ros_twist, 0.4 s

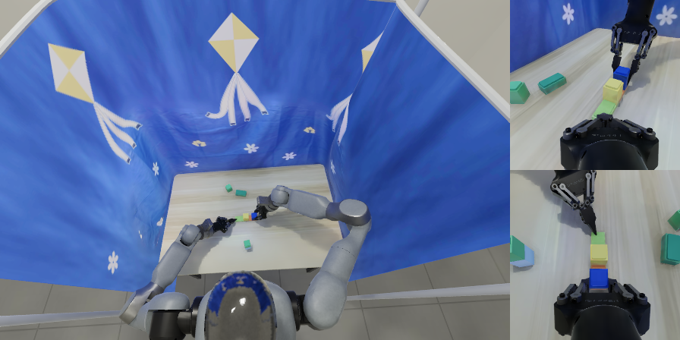R 455 -50 32, -1 43 -90, 100 2 0, 31. L 446 57 21, 42 -71 -56, -87 -50 -1, 0. Camera 23 -25 1328, 49 -3 -87, -5 -100 0

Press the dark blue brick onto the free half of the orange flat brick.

right_twist: {linear: {x: 0.001, y: -0.001, z: -0.010}, angular: {x: 0.00, y: 0.00, z: 0.00}}
right_gripper: {position: 0.000}
left_twist: {linear: {x: 0.000, y: 0.000, z: -0.001}, angular: {x: 0.00, y: 0.00, z: 0.00}}
left_gripper: {position: 0.000}
